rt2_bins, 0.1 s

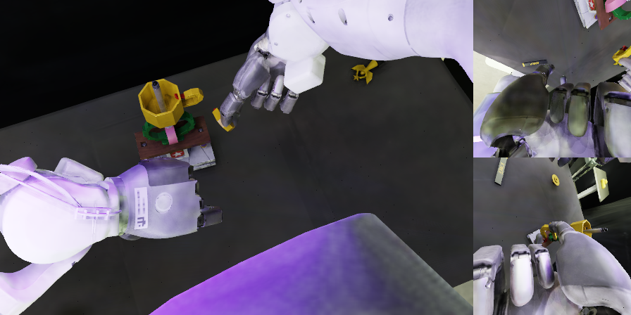R 473 -75 195, -41 74 -53, -27 46 85, 25, tips -29 -79 199, -25 -110 197, -14 -76 99, 6 -79 90, 22 -88 79. L 351 34 213, 24 -18 -95, -7 -98 17, 26, tips -44 79 196, -41 114 196, -18 73 100, 1 74 93, 22 80 85. Camera 187 29 789, 35 -14 -93, -37 -93 0

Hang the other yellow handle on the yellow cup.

0 126 131 130 132 131 124 255 128 128 128 128 128 128 128 128 128 128 128 128 128 128 128 128 127 129 130 125 122 187 128 128 128 128 128 128 128 128 128 128 128 128 128 128 128
